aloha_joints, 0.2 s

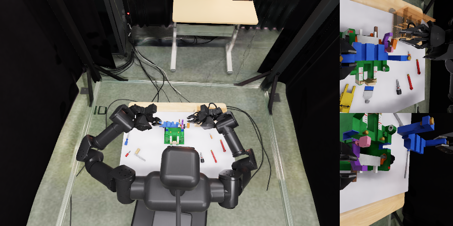R joints -28 -34 28 -93 -15 21 73, 480 -88 151, 1 87 -49, 100 1 3, 17. L joints -44 54 -37 -125 31 57 -66, 406 110 239, 0 -71 -71, -100 -1 0, 12. Camera -88 36 1337, 46 1 -89, 3 -100 1
[-0.770, 0.951, -0.646, -2.176, 0.542, 0.987, -1.150, 0.11, -0.485, -0.602, 0.495, -1.618, -0.265, 0.373, 1.273, 0.16]

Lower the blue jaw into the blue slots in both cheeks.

[-0.771, 0.945, -0.653, -2.175, 0.539, 0.988, -1.150, 0.00, -0.485, -0.602, 0.495, -1.618, -0.265, 0.373, 1.273, 0.15]
